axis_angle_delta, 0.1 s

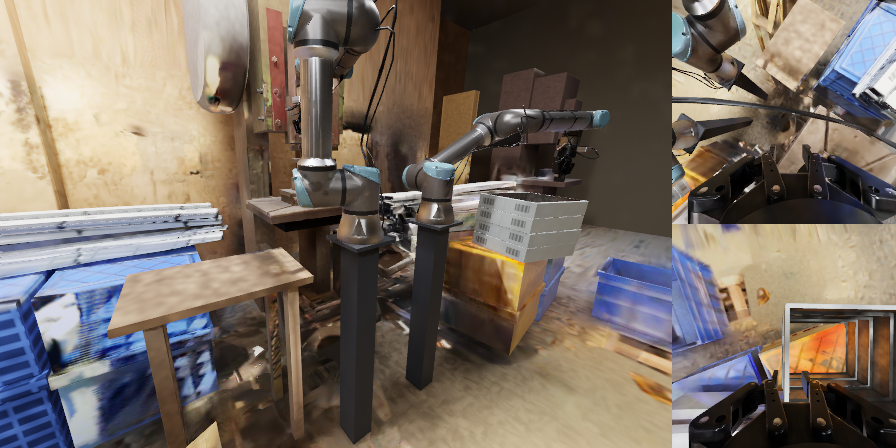R -166 -1026 257, 4 6 -100, 27 96 7, 40. L 445 132 444, -5 -2 -100, 85 52 -5, 46. Camera -612 726 374, 79 -56 -25, -57 -82 0

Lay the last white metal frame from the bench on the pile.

done
